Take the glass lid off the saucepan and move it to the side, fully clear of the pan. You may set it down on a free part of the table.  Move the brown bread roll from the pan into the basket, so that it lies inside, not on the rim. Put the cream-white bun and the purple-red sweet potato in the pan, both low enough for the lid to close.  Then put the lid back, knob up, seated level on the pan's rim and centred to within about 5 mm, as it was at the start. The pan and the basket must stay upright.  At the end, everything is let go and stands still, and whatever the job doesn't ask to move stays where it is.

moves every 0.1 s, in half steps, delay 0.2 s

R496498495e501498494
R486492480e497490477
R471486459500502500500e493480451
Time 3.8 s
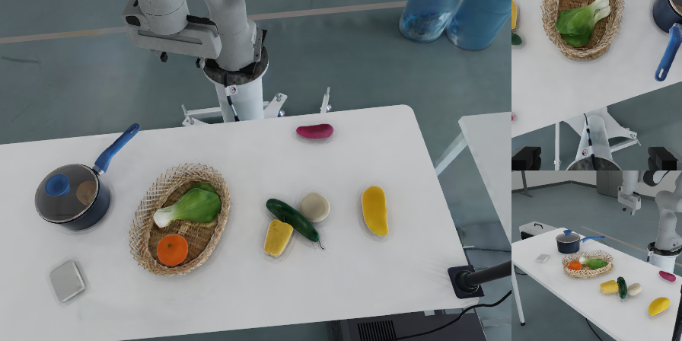C563 R448648396499600501403499523078e476565507

R453484437502504499500e488472422
R439484423502504499500e480470403
R423484410502504499500e472474391
R409492402500506500500e462480378
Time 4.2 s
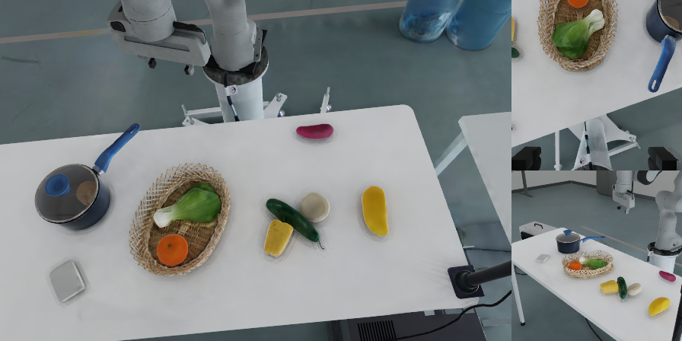C563 R441645387499600500403499526078e474561497

R395504397502506499500e453490370
R382516398502506499500e442504367
R372528401500506497500e433516369
R365540409499506498500e425530375
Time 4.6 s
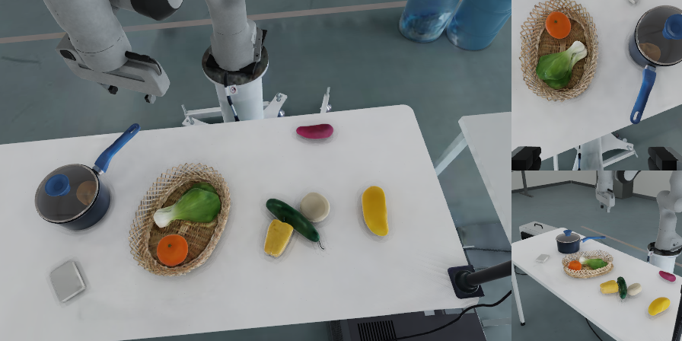C563 R421645367500600500405500530078e466558473

R364554420500506500500e423544385
R369564432500506500500e420554397
R376568444500506500500e422560411
R388568458e427562428
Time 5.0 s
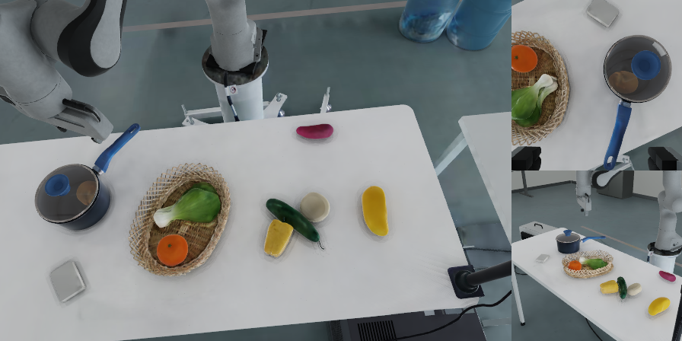C563 R392655349500600500406500535078e451565448

R402564469500504500500e437560443
R419556481e447554458
R440542487e462542469
R468524493500502500500e479524484
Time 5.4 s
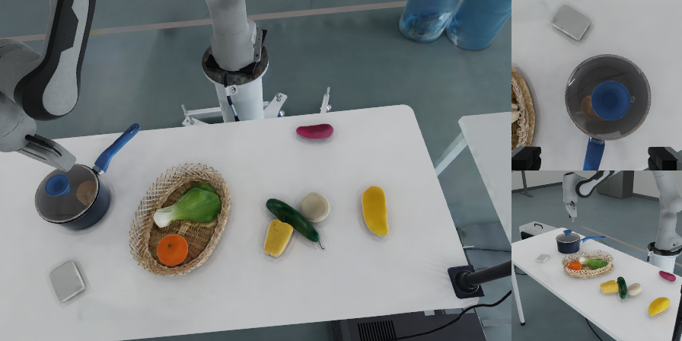C563 R369669342500600500408500539078e437577434

R491506495e492510494
hold
hold
hold
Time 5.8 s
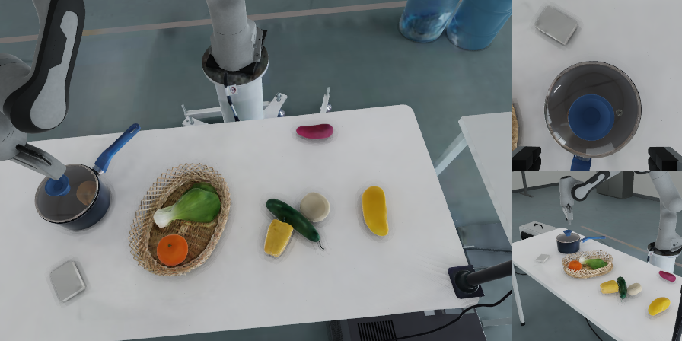C563 R363674341500600500408500540078e432582430

hold
R501524494
R501548489
R500564484
R497552487502500499500
R498526491
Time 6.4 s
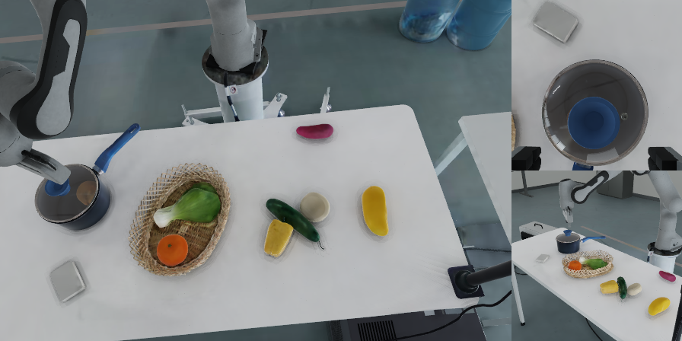C563 R364680340500600500408500540078e431584429

R499518496
R500524497
R500528497
R499518496
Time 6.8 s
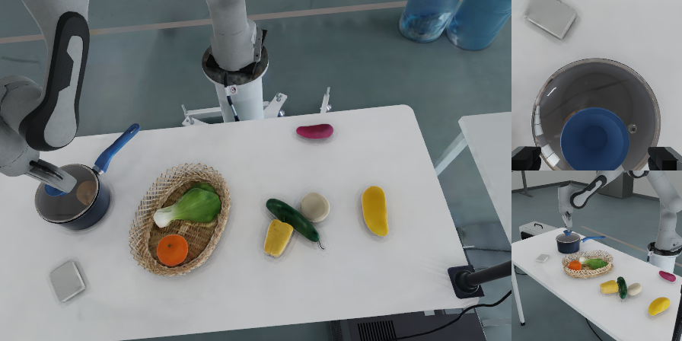C563 R363686339501600501408501540078e429588426

R500510497
R499512498
R500518500
R499520498
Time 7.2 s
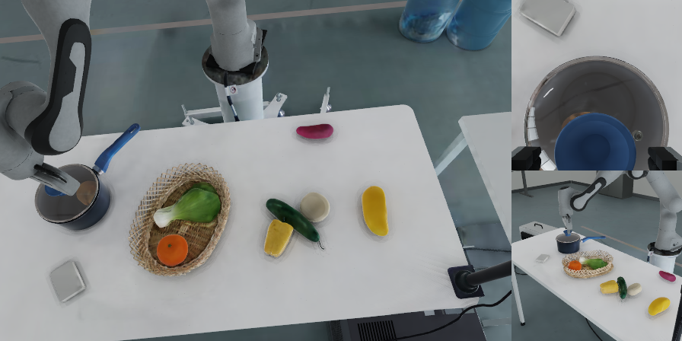C563 R364690338501600501408501540078e429589425

R499514498
R499508498498500501495
R499504498498500501495
R500502500500500500491
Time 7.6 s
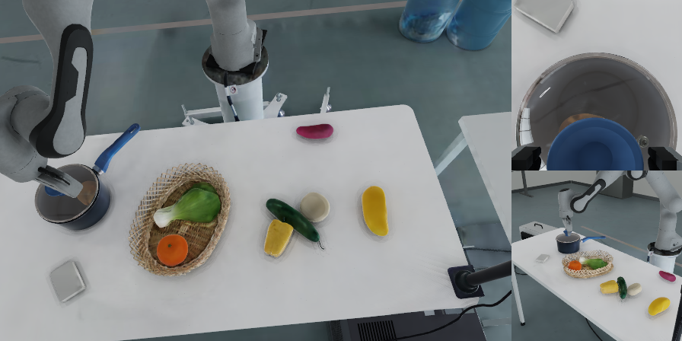C563 R364693338501600501408501540075e428590424

R500500500500500500491
R500500500500500500491
R500500500500500500491
R500500500500500500495
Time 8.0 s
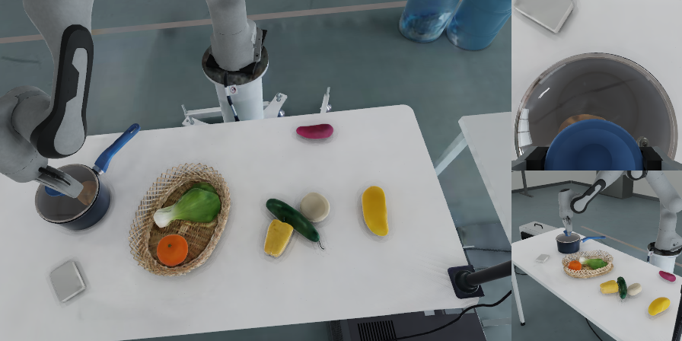C563 R364693338501600500408501540061e428590424

R500500500500500500495
R500500500500500500495
R500500500500500500506
hold
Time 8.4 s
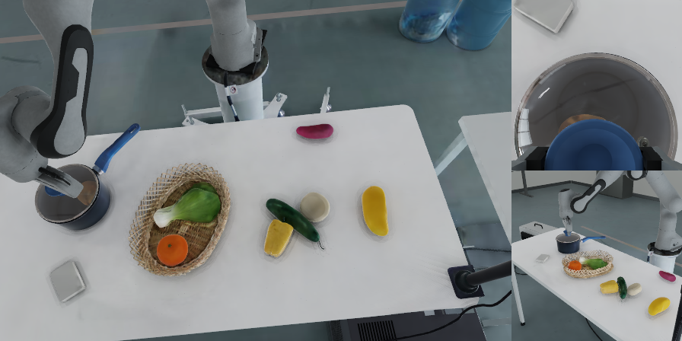C563 R364693338501600500408501540061e428590424

hold
R497476500
R496452501
R475446513500488500500
R456460526500478500500
R438490535500472500500
R439500532502468499500
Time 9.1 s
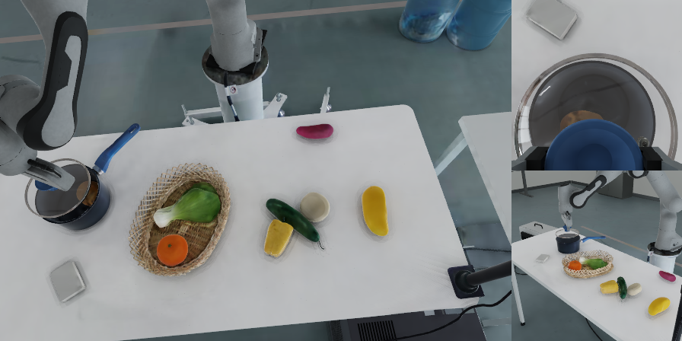C563 R360685340500600500406500534061e428588426

R442502527502468499500
R440500528500468500500
R439498532500468500500
R439498532500468500500
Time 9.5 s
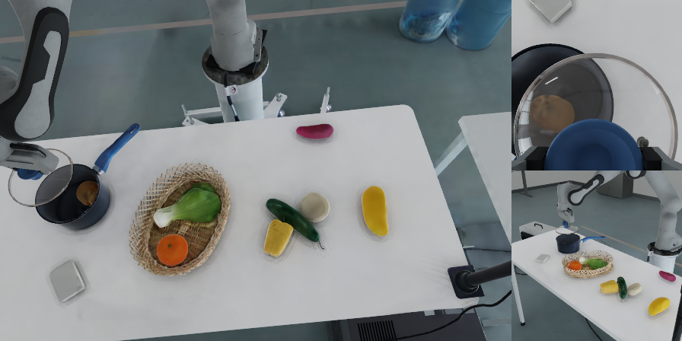C563 R347684347500600501401500511061e423590429

R439498530499468498500
R439500530499468498500
R439500532502468499500
R439500530500468500500
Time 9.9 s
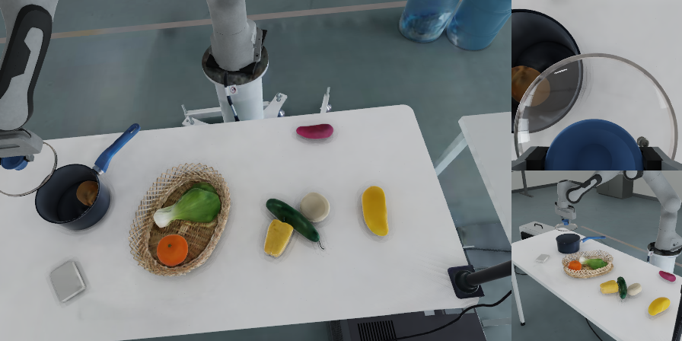C563 R334685354500600500401500487061e417594432

R445514525500468500500
R446528526500468500500
R464550516502468499500
R479560507499468498500
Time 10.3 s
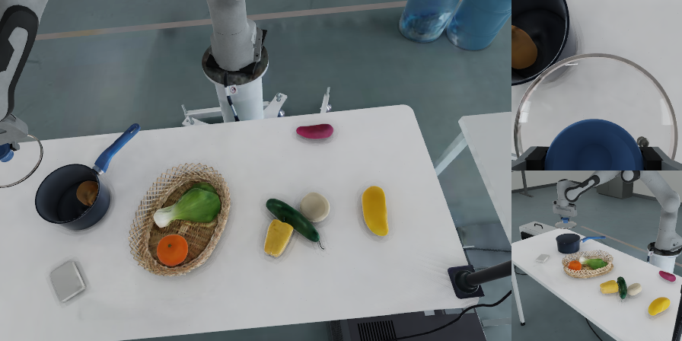C563 R322687361500600500407500463061e410600434

R494566499500468500500
R497560500498470501500
R497534500500482500500
R497526500500486500500
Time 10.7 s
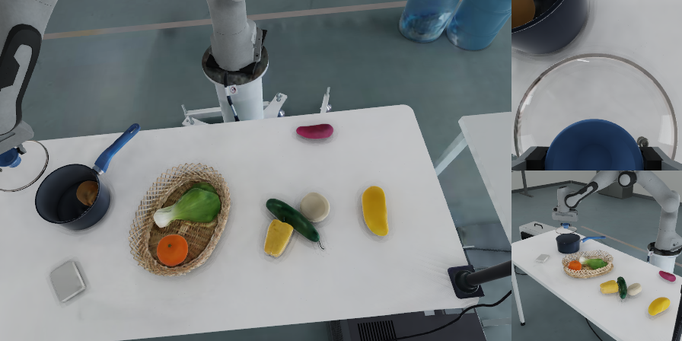C563 R318702363501600501420501439061e406608433

R497524500500484500500
R500532500500484500500
R497528500498488501500
R497510500498494501500
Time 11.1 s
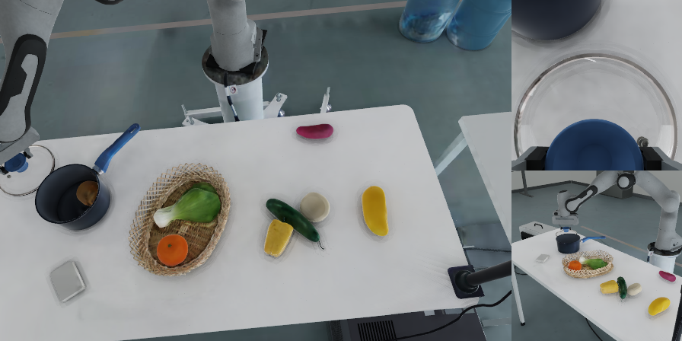C563 R319707363501600501427501432061e404611433

R499506498500496500500
R498508501500496500500
R498514501500496500500
R497510500
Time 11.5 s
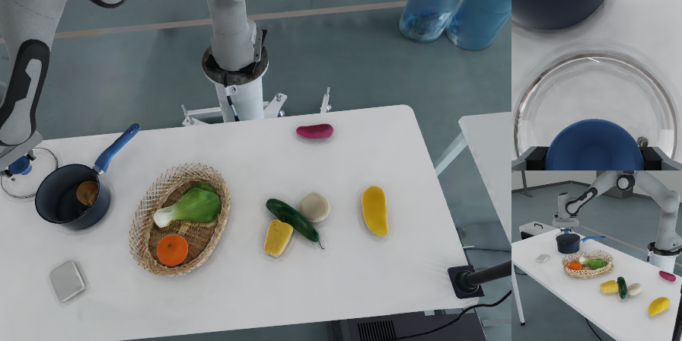C563 R318711363500600501430501428061e403613433

R499508498
R499508498
R497510500
R497506500
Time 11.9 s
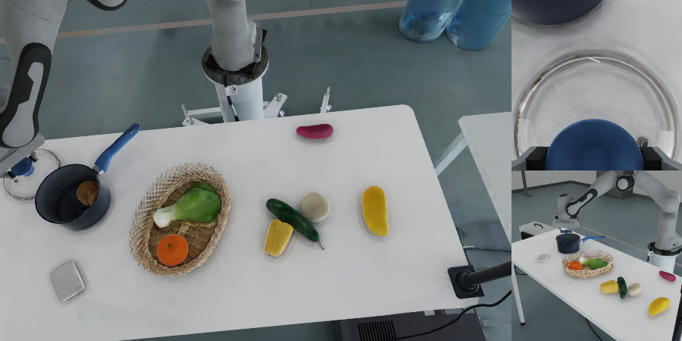C563 R319713363500600501431501428061e403615433

hold
hold
hold
R498502501500498500518
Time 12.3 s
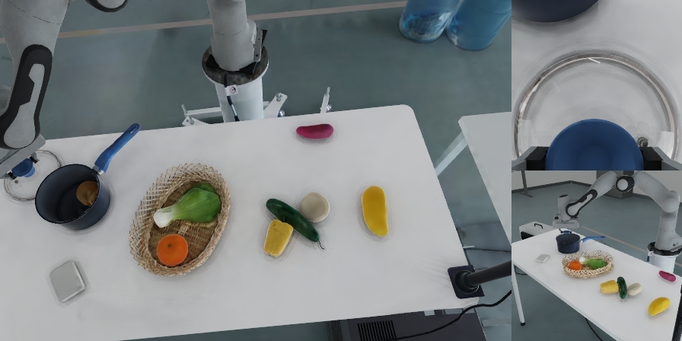C563 R318714362500600501431501428061e403615433

R498502501500498500518
R500500500499500498512
hold
hold
hold
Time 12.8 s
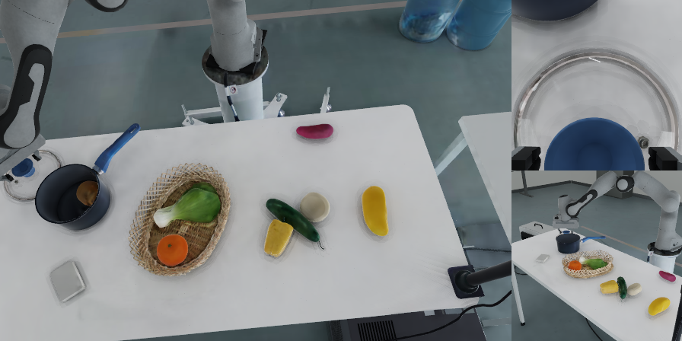C563 R318714363500600501431501427077e403616433

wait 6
R500464500
R500428500
R512400495
R523402494
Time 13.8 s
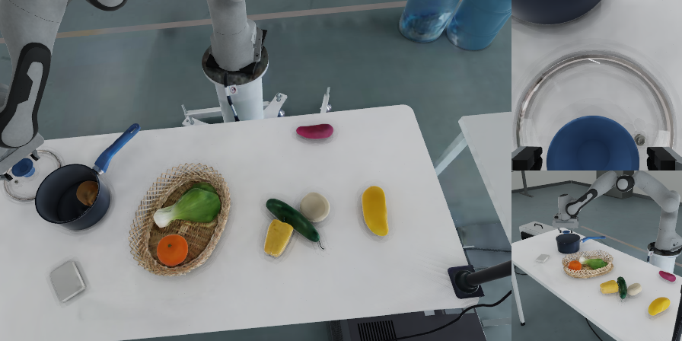C563 R318707362500600500431500427076e404612434

R540438483500498500500
R549460478501496502500
R558486473501496502500
R556492474501496502500
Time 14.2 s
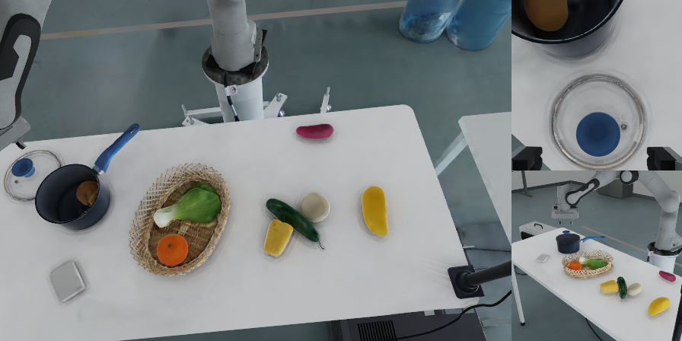C563 R323692360501600500433501426076e408602435

R555498475500496500495
R555498475501496502495
R556500474500494503491
R558502473500494503491
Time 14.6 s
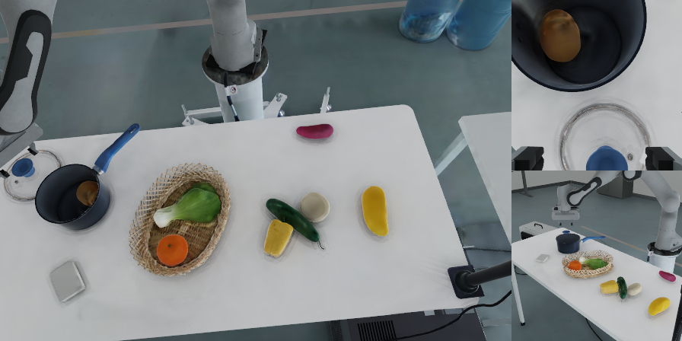C563 R335691353501600500435501424070e413596434

R556506474500496500491
R552510475501496502491
R530506486500498503491
R527508488500498503491
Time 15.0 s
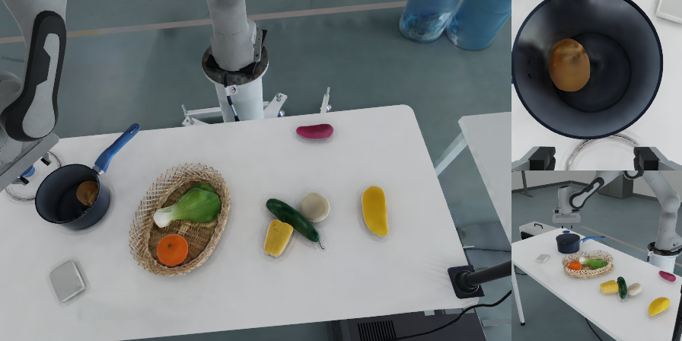C563 R348692347501600500439501421053e417593432

R525510490500498500491
R533514483501496502491
R520508489501498502491
R511508494501500502491
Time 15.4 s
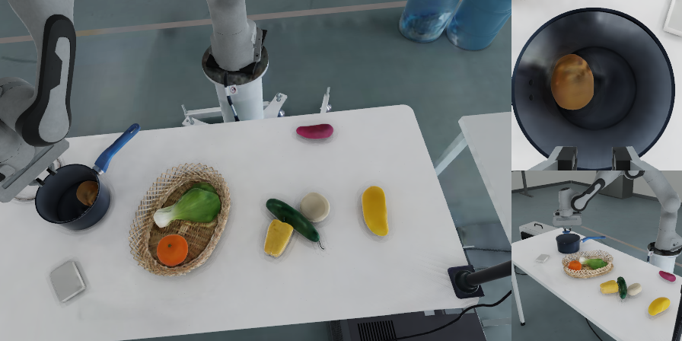C563 R354694344501600500441501420028e418592431

R507510496500500500491
R515512493498498501495
R514508491498498501491
R511506494501500502496
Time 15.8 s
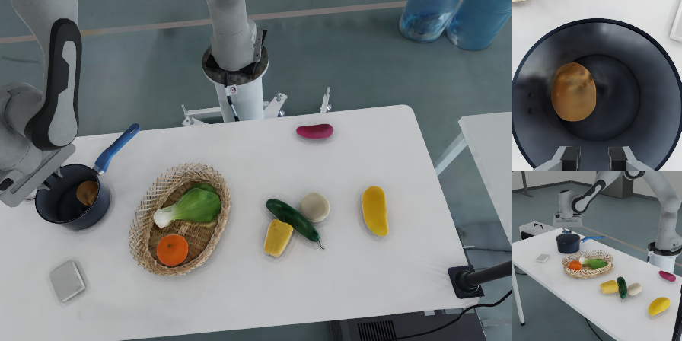C563 R357696343501600501441501419012e419593430

R509504495
R511506494
R509508495
R503504500
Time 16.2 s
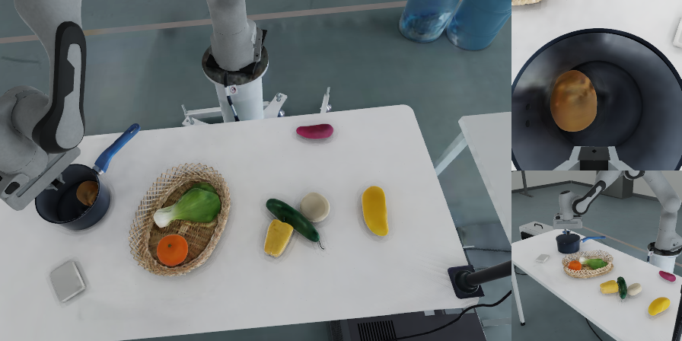C563 R360697341501600501442501419000e420593429

R500502500500498503506
hold
hold
hold
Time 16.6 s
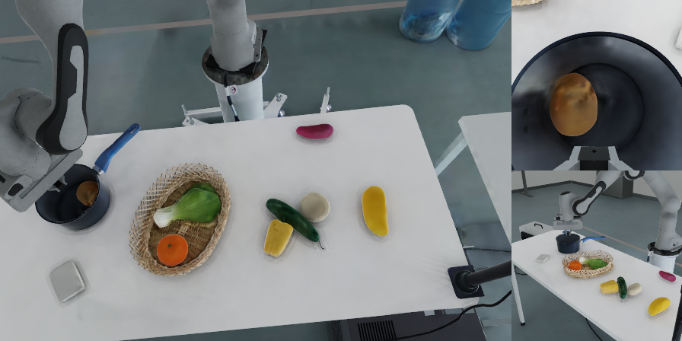C563 R361698341500600500442501418000e420593429

R512514505500500500508
R527530511
R534540513
R529530510
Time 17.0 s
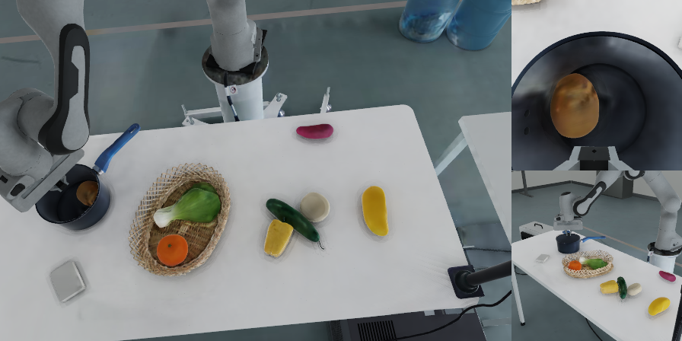C563 R362700341501600501443501418000e420593429

R518518509
R512516505
R509516505
R510516502
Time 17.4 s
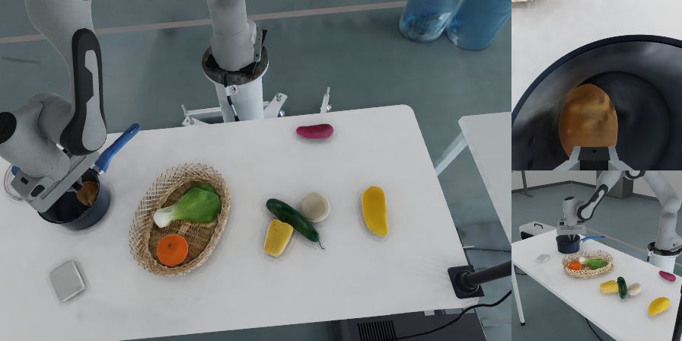C563 R368706343501600500443501418000e421592429

R507514502
R503514500
R500516500
R500516500
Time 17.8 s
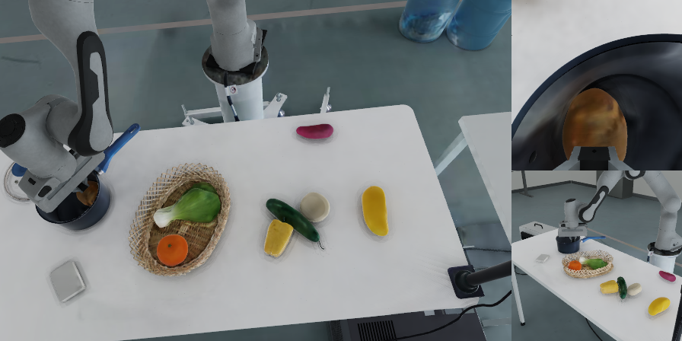C563 R370709344501600500443501418000e421593428

R500514500
R499506498
hold
hold
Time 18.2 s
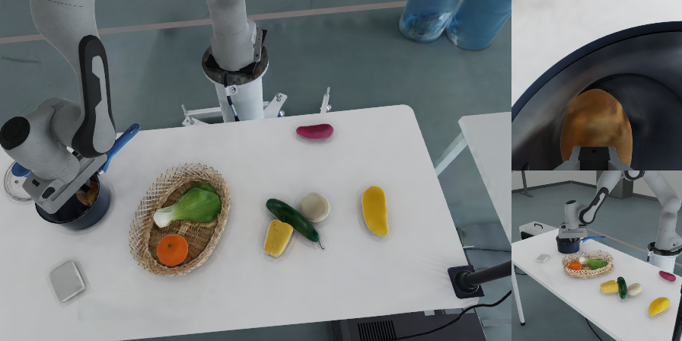C563 R370712344500600500443501418000e420594428

hold
R499504498500498500500
R500506497498496501500
R500506497
R500504500
R501504502
R500504500
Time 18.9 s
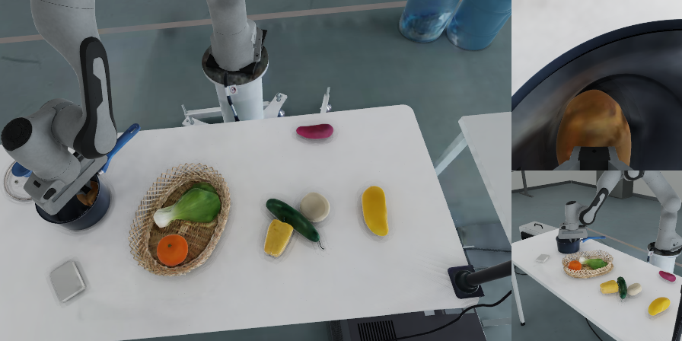C563 R370713344500600500444500417000e420594427

R500504500
R500504500
hold
R500504500
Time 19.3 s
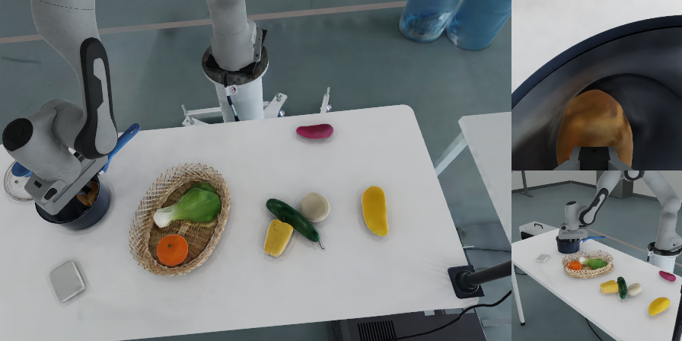C563 R370713344500600500444500417000e420595427

R500504500
R500504500
R500506500
R500506500
R500506500
R500500500
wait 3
R496502498
R490502498502502499500
R487502497
R485502497
R487502497
R487504497
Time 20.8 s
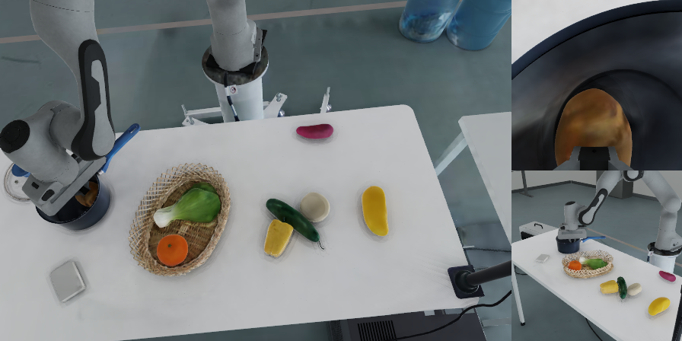C563 R368713343500600500443500418000e419596427

R492502499
R497502500
R498496501
R500492500
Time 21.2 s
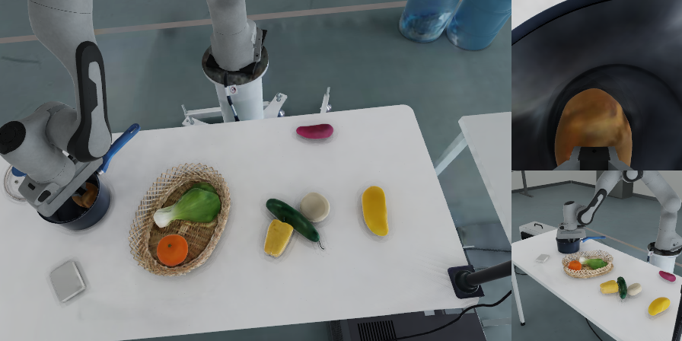C563 R367713343500600500443500418000e419597427

R496492495500500500517
R494494492500500500517
R493498488499500498511
R493502488499500498509
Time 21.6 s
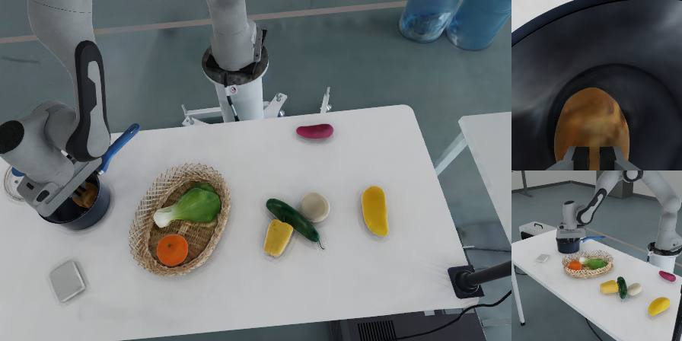C563 R366713343500600500443500418013e419597426

R494504489500500497510
R498502494502500499506
R499498496
hold
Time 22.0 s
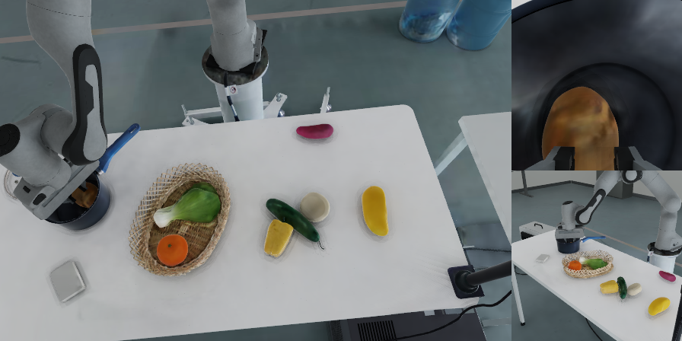C563 R365713341500600500443500418028e418599426

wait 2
R497500497
R496500493
R496504493
R497508497
R498508501
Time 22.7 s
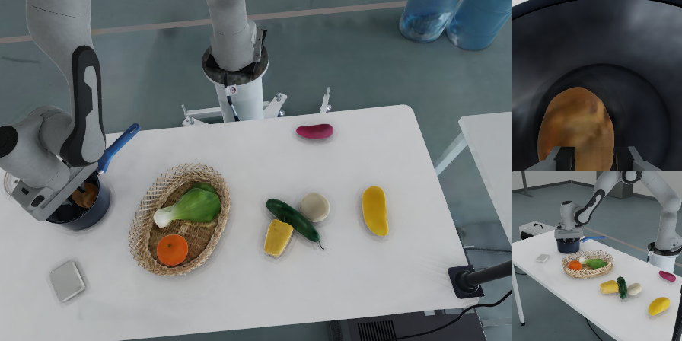C563 R364713340500600500443500418028e418600425

R501506502
R503504503
R505504506
R508504509500498500506
R507504512500498500506
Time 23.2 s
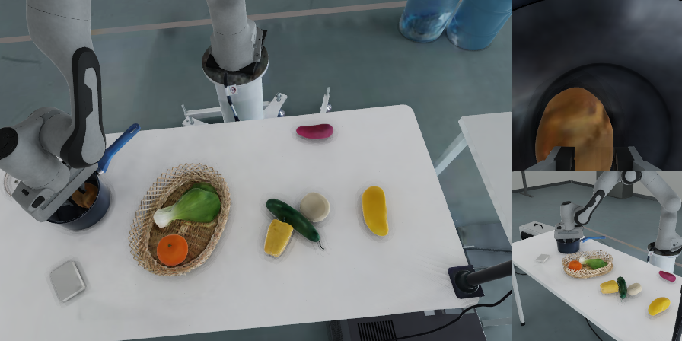C563 R364714340500600501443501418028e418600425

R507504512500500500508
R507504512499500498505
R509504511499500498507
R509504511499500498505
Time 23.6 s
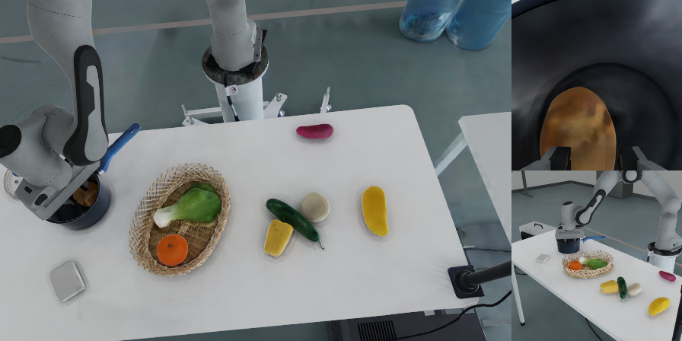C563 R365714341500600501443500418034e418599426

R509504511500500500507
R510504510500500500505
R510506510506500495506
R506508508512500490500
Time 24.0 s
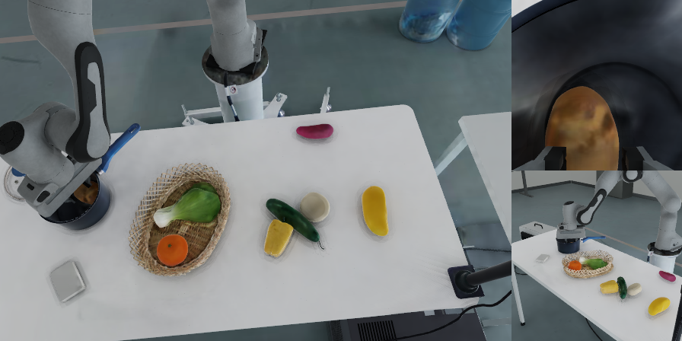C563 R366714343500600500443500418041e418597426

R503508503515500487507
R500508497512500490505
R503508500511500494506
R504508502508500494500
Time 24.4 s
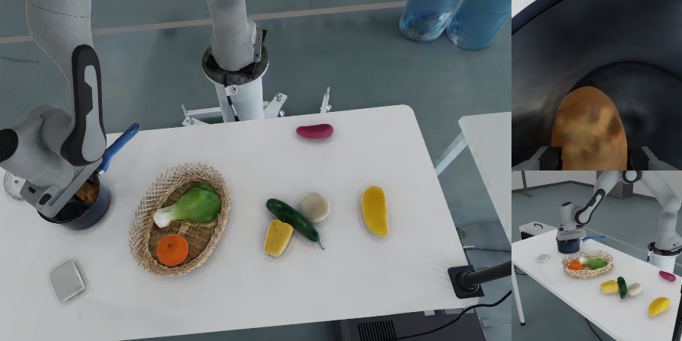C563 R367715345506599509444511418047e418599425

R503506503508500494505
R500506503506500495500
R501506502505500496500
R503506503505500496500
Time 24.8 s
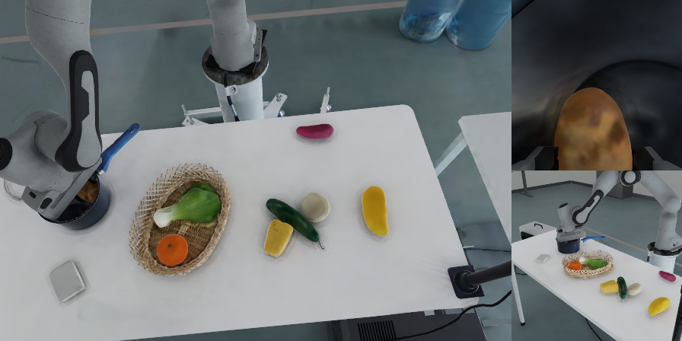C563 R368716346510598515444519419051e417602424

R501506502
R500504500
hold
hold
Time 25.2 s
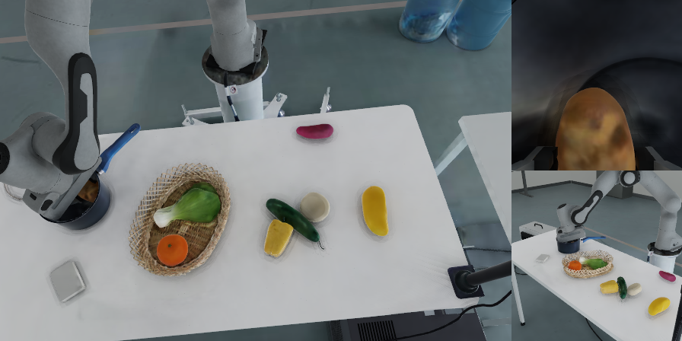C563 R368717346512598518445522420052e417604423

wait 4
R501502502500500500495
R501502502500500500495
R501502502500500500495
R501502502500500500495
R501502502500500500495
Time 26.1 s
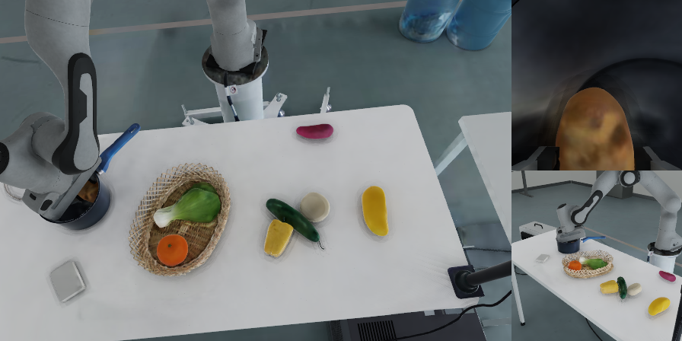C563 R368717346512598518445522420048e417604423

R501502502500500500495
R501502502500500500508
hold
hold
